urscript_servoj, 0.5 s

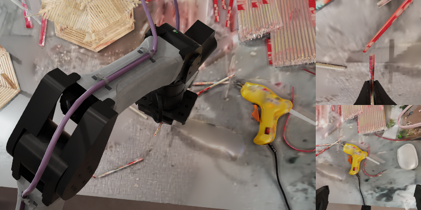R joints -14 75 90 -79 -7 -11, 273 -278 307, 45 1 -89, -2 -100 -3, 90. L joints -37 123 88 -63 0 -14, 291 9 41, -11 8 -99, -40 -91 -3, 4. Camera 9 -8 867, 35 3 -94, 2 -100 -3
servoj([-0.2440, 1.3048, 1.5639, -1.3832, -0.1237, -0.1869]) # right
rq_move(0) # right
servoj([-0.6476, 2.1467, 1.5437, -1.1079, 0.0055, -0.2358]) # left
rq_move(245) # left

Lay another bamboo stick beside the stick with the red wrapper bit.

servoj([-0.6235, 1.8826, 1.1252, -0.8201, 0.0066, -0.5247]) # left
rq_move(255) # left
